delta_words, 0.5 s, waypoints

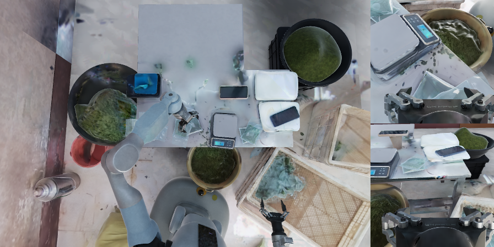R 459 1120 -301, 8 59 80, 100 -1 -9, 104. L 26 1155 102, 35 89 -29, -67 2 -74, 103. Camera 1253, -1 99 10, 100 1 0

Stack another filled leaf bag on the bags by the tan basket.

L left 86 down 13 away 17 tipaway 1 cw 17 tipleft 2 open 1
